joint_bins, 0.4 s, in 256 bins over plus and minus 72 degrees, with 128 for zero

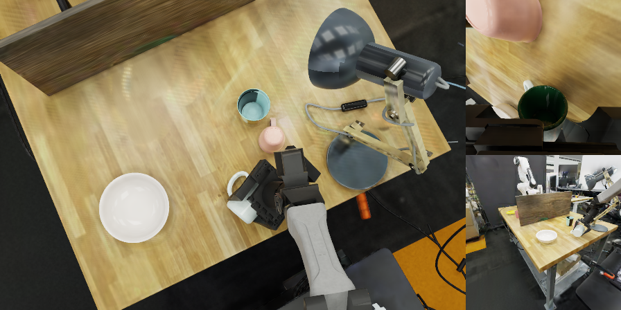R joints -20 125 82 -37 -24 50, 415 -44 52, 30 33 -90, -86 -31 -40, 69. Camera 388 -4 1135, 13 -7 -99, -48 -88 0

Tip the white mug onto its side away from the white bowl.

128 128 128 127 128 127 96
